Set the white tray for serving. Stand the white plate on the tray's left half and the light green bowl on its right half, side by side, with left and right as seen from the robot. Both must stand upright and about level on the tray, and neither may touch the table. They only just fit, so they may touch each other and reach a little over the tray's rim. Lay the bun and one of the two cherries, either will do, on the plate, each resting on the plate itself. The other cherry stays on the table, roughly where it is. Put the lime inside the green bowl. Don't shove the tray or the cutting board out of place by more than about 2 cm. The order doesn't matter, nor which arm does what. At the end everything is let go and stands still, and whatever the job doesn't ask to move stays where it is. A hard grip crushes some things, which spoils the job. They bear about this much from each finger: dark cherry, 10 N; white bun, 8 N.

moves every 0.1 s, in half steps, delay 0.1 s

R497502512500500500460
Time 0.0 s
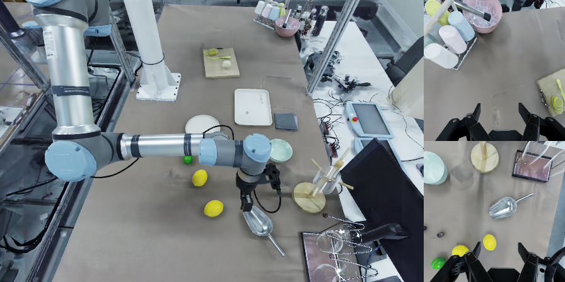C556 R526701323496600491509491401087 L550698719507599487472489404088

R494506525498500501460
R485512562497502499460
R479518594495502498490
R467528635490502498460
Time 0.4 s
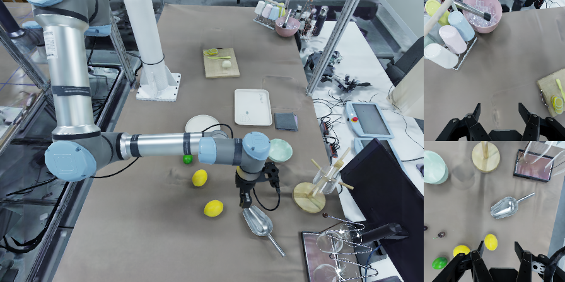C556 R525702327496599490508491401060 L550698719507599487472489404088

R458534668488502499466
R453538693486504498479
R449542708485504496479
R448542716483506497489
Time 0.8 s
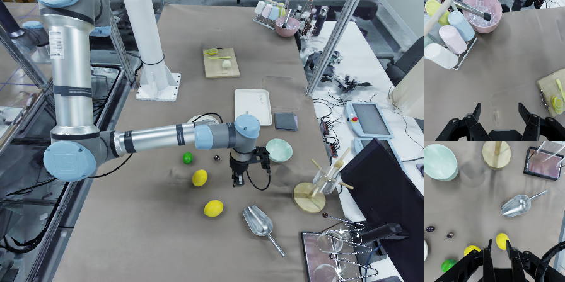C556 R520707348497599485507486401028 L550698719507599487472489404088

R447544718482506495500
R445544719480506496500
R443544720480506496500
R443544720480506496500
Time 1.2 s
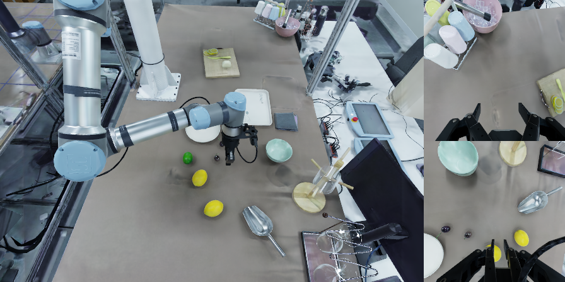C556 R514712374498597478504478403026 L550698719507599487472489404088

R444542722479506497500
R444542722479506497500
R444542722479506497500
R444542722479506497500
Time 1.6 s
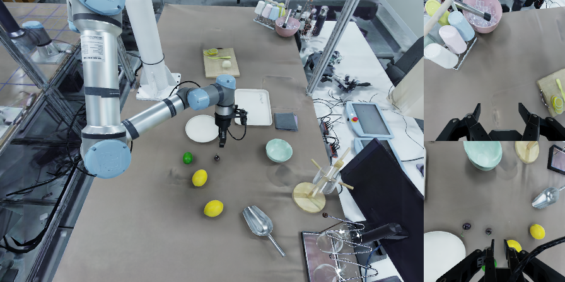C556 R508718400498595469501469405026 L550698719507599487472489404088

R444542722479506499500
R444542722481506498500
R442542723481506498500
R444544722481506498500
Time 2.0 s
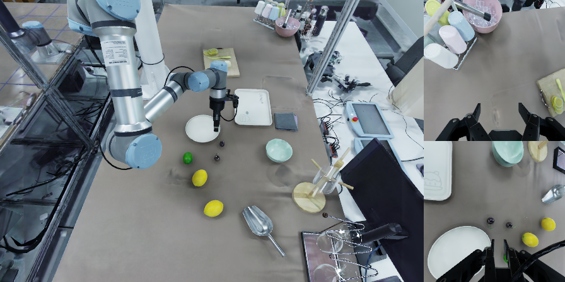C556 R502723427498592461498461408026 L550698719507599487472489404088

R443544720481506498500
R446542712482506500500
R448540702484504499500
R454534677487504500500
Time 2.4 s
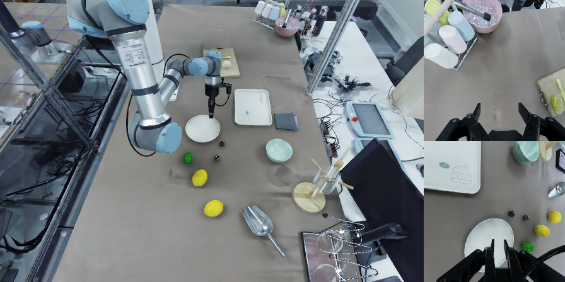C556 R495728453497589454496454411026 L550698719507599487472489404088

R461528654490502498500
R469520617493502499500
R477516586
R486510553
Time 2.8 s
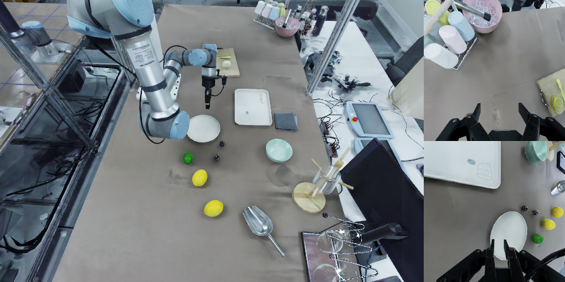C556 R491732470497587451494451413026 L550698719507599487472489404088

R490506531
R494504516
R497502508
hold
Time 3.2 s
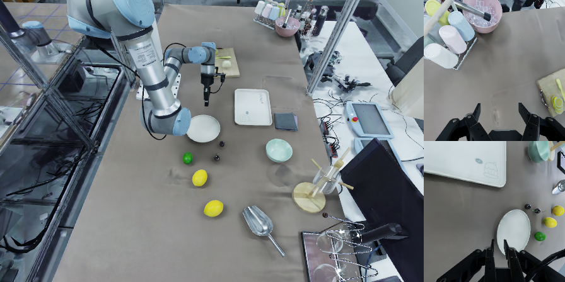C556 R490732474497587450494450413026 L550698719507599487472489404088

hold
hold
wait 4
R497508495
R494514492
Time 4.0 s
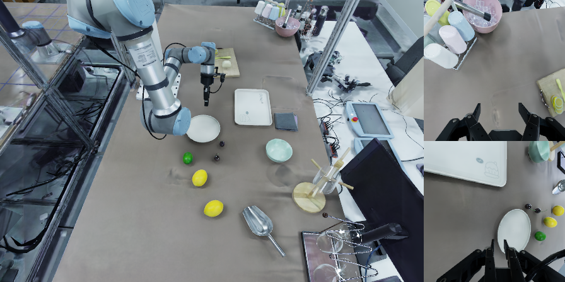C556 R489733474497587450494450414026 L550698719507599487472489404088

R489536481
R484556472499500498500
R484568466
R486576460
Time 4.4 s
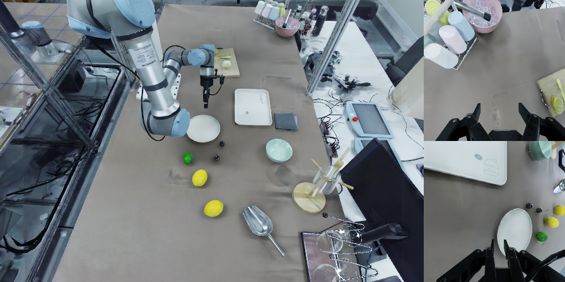C556 R488737472497587450494450414026 L550698719507599487472489404088

R489568463
R493562466
R495548476
R498536481
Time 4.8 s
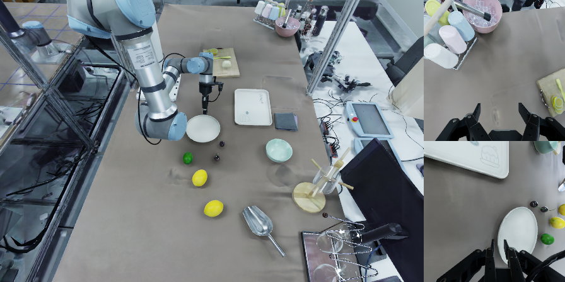C556 R487745467497587450494450414026 L550698719507599487472489404088

R497524488
R499514494
R498508496
R497506499
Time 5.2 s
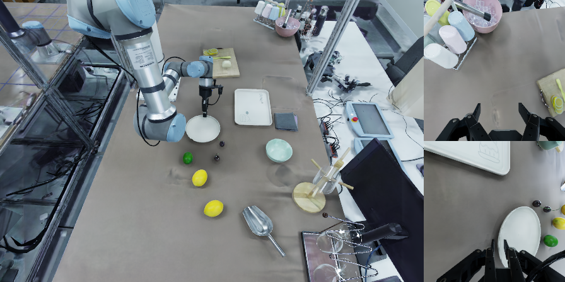C556 R487747466498587450494450414026 L550698719507599487472489404088

R498504501
hold
hold
hold
hold
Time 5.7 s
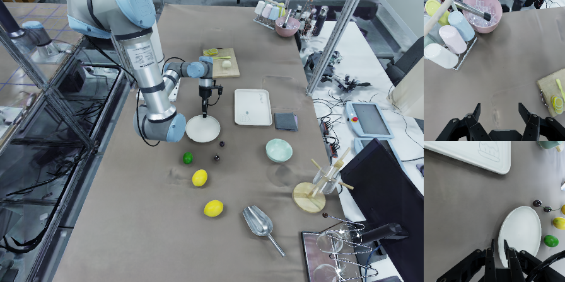C556 R487748466497586450494450414026 L550698719507599487472489404088

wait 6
R500500500498500501474
R500500500498500501474
R499500498498500501474
R501500497
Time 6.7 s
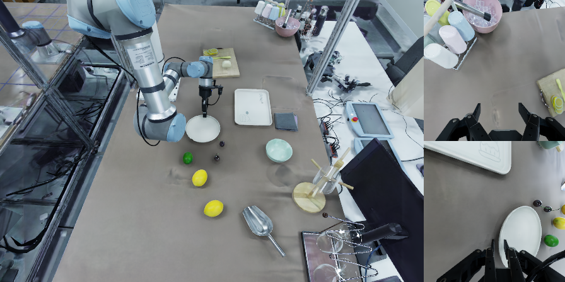C556 R487748466497586449494449414013 L550698719507599487472489404088

R501500497500500500487
hold
R500492500
R500484500
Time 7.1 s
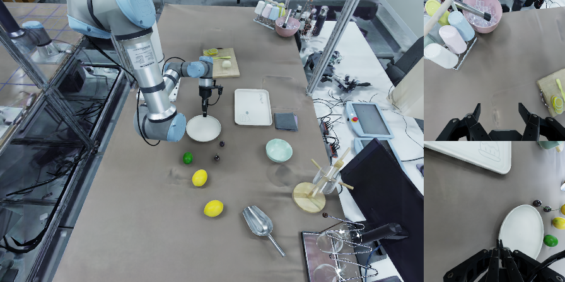C556 R487748466497586449494449414003 L550698719507599487472489404088

R503460501
R503440501
R525422519500492500496
R546412540500484500496
R578426571500470500496
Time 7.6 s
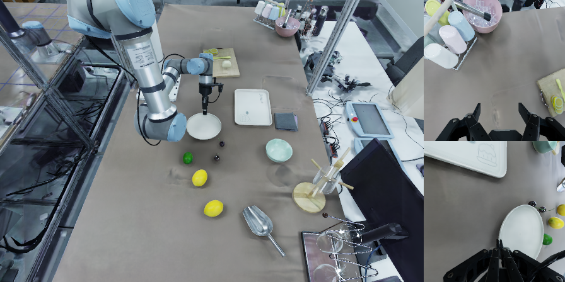C556 R488741467498586449496449414003 L550698719507599487472489404088

R608442597502458499496
R627466612502446499496
R637484621500440500496
R642496625500434500496
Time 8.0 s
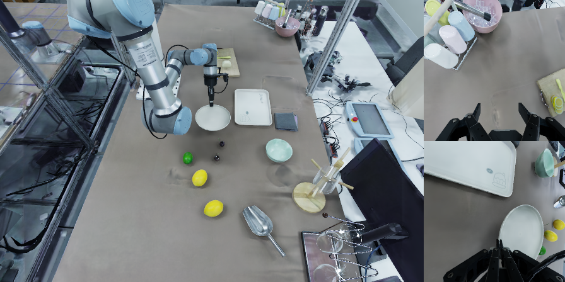C556 R501734478507586450511449414003 L550698719507599487472489404088

R640502626500432500496
R640506626500430500496
R640506626500430500496
R640506626500430500496
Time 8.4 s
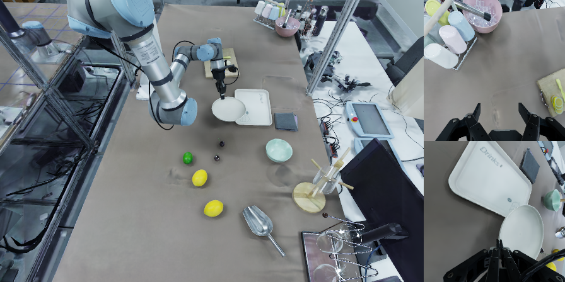C556 R518735493521586454535450421003 L550698719507599487472489404088

R640506626500432500496
R631506617500440500496
R622506608500448500496
R604504592500458500496
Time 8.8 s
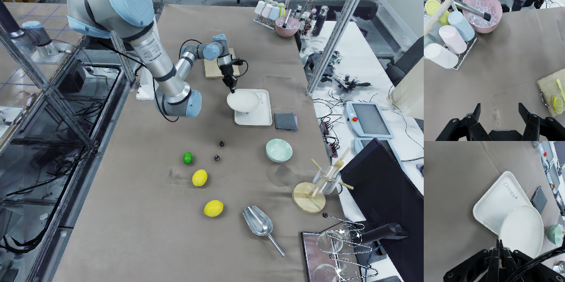C556 R534736508532586461556450434003 L550698719507599487472489404088

R589504579502468499496
R566502559502476499496
R549500543502484499496
R533500527500490500496
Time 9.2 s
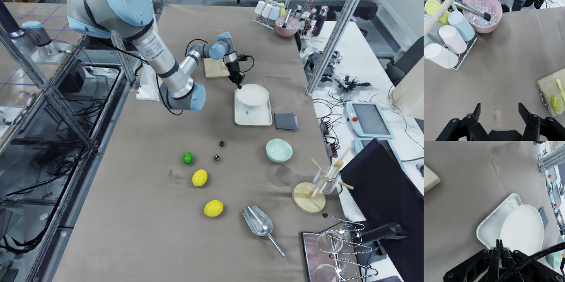C556 R544737517537587466564450442003 L550698719507599487472489404088

R519498517
R511498510
R507498505
R504498503
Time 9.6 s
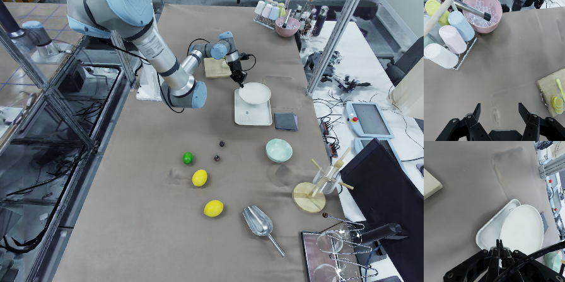C556 R546737519537587467565450443003 L550698719507599487472489404088

R504498503
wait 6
R495506507
R489510514
R486528518
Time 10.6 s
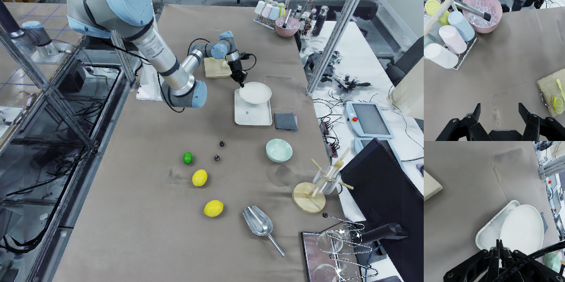C556 R546737519538586467565450443003 L550698719507599487472489404088

R482546522
R484552517
R488556512
R493546508
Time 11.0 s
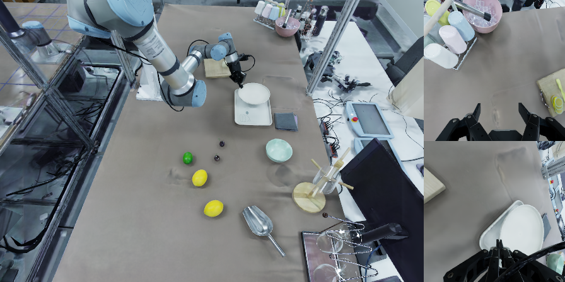C556 R545742521538586467565450443003 L550698719507599487472489404088

R494536505
R495524504
R495516503
R495510503500500500514
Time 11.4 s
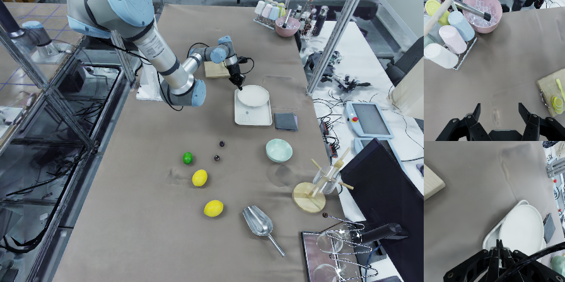C556 R544746521538586467565450443003 L550698719507599487472489404088

R496506502500500500512
R496504502500500500512
R496504502500500500512
R496504502
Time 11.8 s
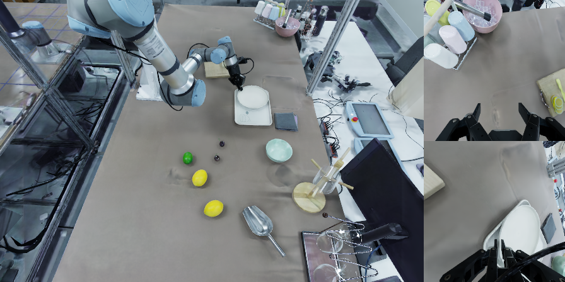C556 R544746522538586467565450443016 L550698719507599487472489404088

R496502502
hold
hold
hold
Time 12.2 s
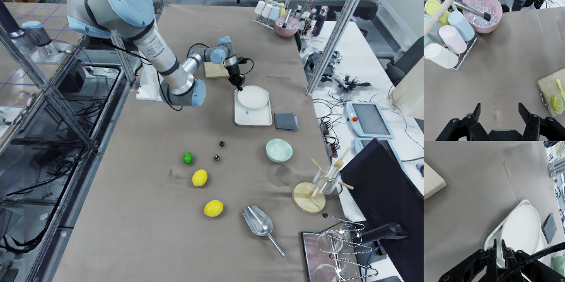C556 R544746522538586467565450443015 L550698719507599487472489404088

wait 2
R495488504
R491478509
R477448526503502501540
R465422543504504503540
R453412587511526510540
R442408625519546517540
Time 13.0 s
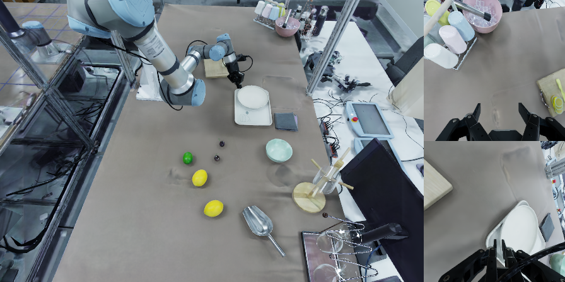C556 R541740525536587467564451442028 L550698719507599487472489404088

R442428661532568525528
R445446681538584528513
R452464691546594527500
R457474698550600525500
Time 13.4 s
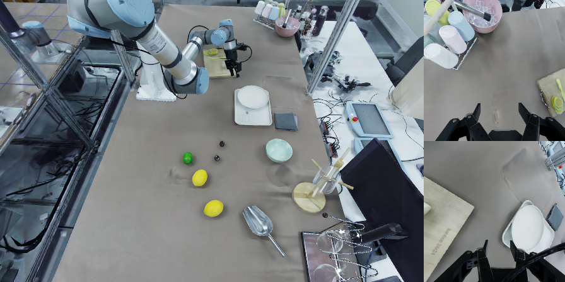C556 R534732545518594471549466420055 L550698719507599487472489404088

R461482696552596520500
R463486693552592515500
R469488672543578511500
R475490652537564507500
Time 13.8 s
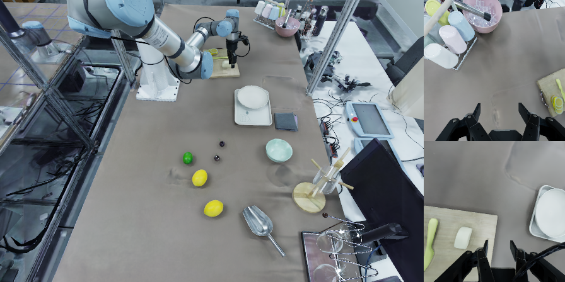C556 R529731568503599488514488402055 L550698719507599487472489404088

R480492616526546503500
R484494587519532502500
R489496556512520501500
R494498534507512501500
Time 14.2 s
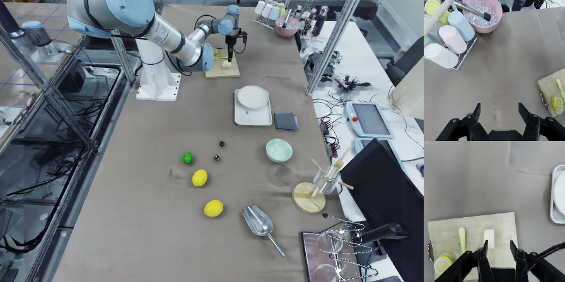C556 R527730582500600499495499400055 L550698719507599487472489404088

R495500518503506501500
R498500510
R498500505
hold
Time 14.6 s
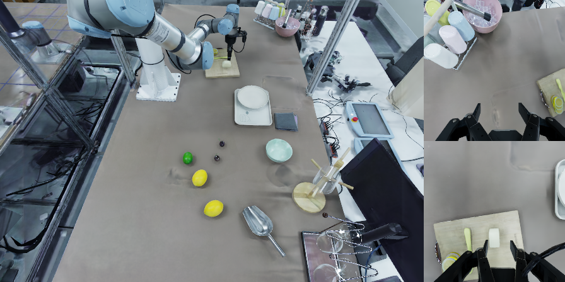C556 R526729584500600500493500400055 L550698719507599487472489404088

hold
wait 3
R497508504
R493516508500498500500
R489538514500494500500
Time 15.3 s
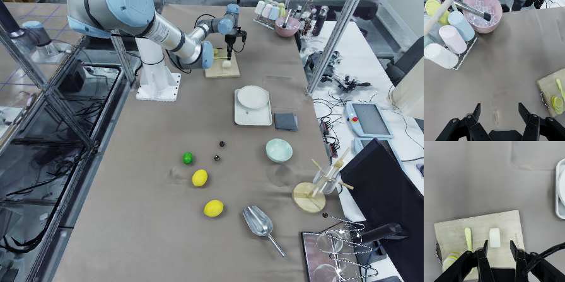C556 R526730584500600500493500400055 L550698719507599487472489404088

R486556518500490500500
R487570515500490500500
R490578511500490500500
R495572507500492500500
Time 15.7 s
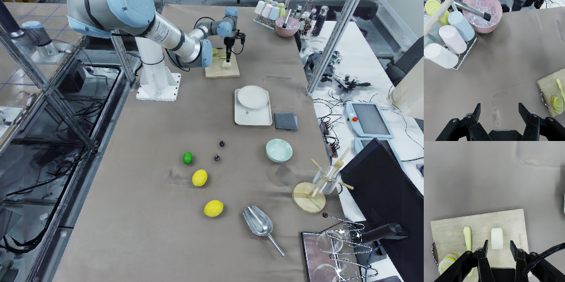C556 R525735586499600500496500400055 L550698719507599487472489404088

R497564504
R498550501
R500536500
R500524500
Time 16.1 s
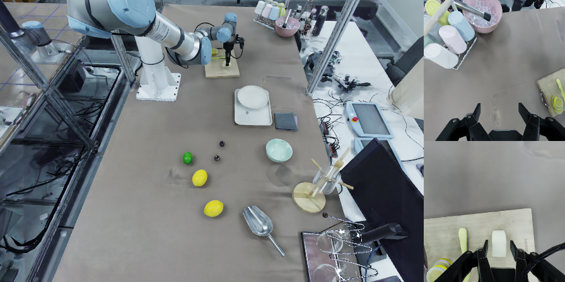C556 R524744587499600500499500400055 L550698719507599487472489404088

R502514499
R502508499
hold
hold
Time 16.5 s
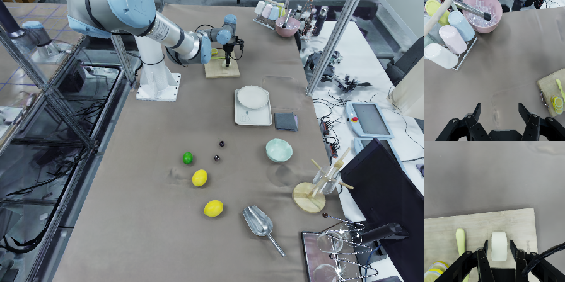C556 R524746587499600500499500400055 L550698719507599487472489404088

hold
hold
hold
R500498500500500500473
R500500500500500500473
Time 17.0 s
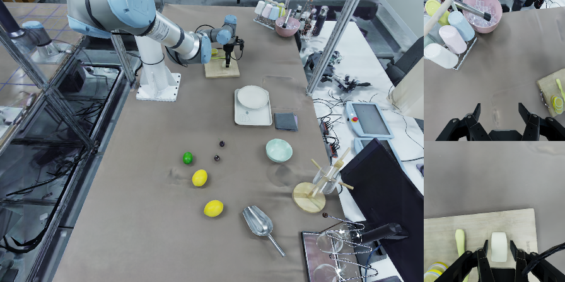C556 R524746587499600500499500400055 L550698719507599487472489404088

R500498500500500500473
hold
R500498500500500500486
hold
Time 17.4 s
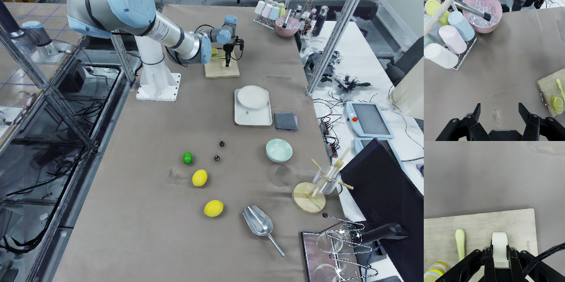C556 R524746587499600500499500400028 L550698719507599487472489404088

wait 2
R499494498
R499486498
R499464498
R501444497
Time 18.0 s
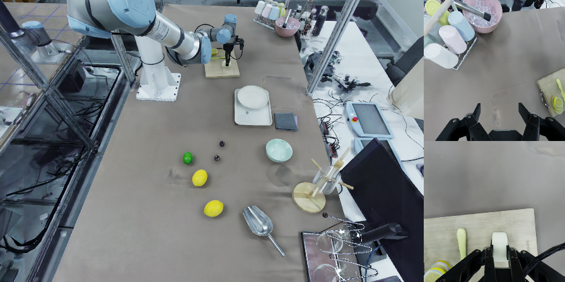C556 R524744587500600500499500400028 L550698719507599487472489404088

R503426496
R503414496
R503424496
R503438496
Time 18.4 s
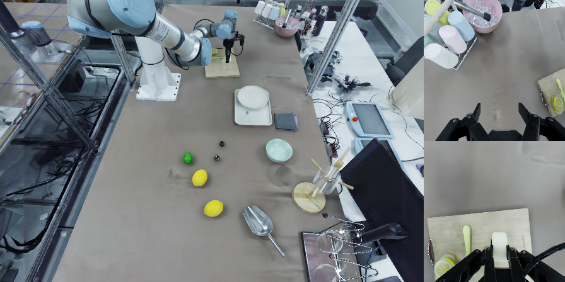C556 R524735587499600500499500400028 L550698719507599487472489404088

R503460496
R503476496
R503488496
R504494498
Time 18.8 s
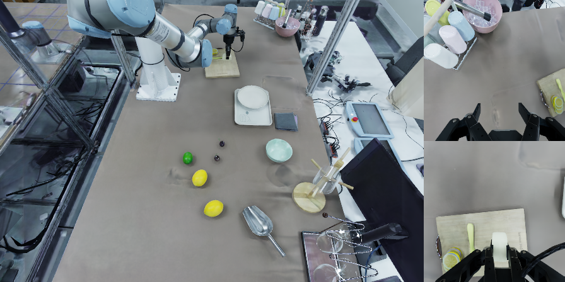C556 R524730587499600500499500400028 L550698719507599487472489404088

R504498498
R504500498
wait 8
R505498491
R510500480
R525502450
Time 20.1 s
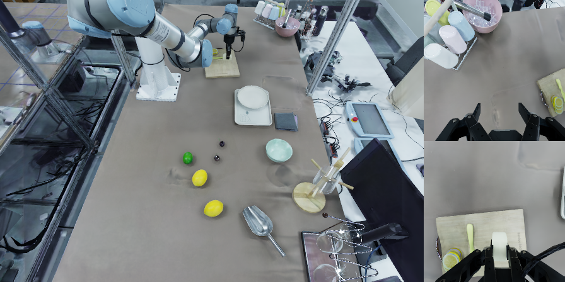C556 R524730587500600500499500400028 L550698719507599487472489404088

R540506421
R559510383500502500500
R575512356
R586514332
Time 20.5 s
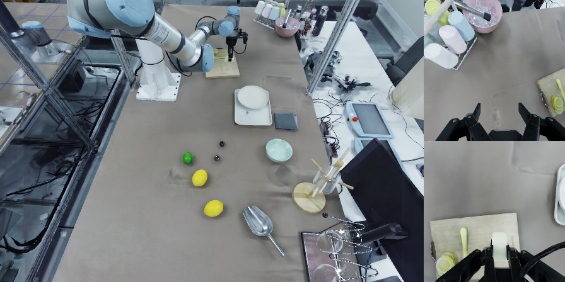C556 R530731577500600500499500400028 L550698719507599487472489404088

R595516317
R597516309500502500500
R599516304
R599516304
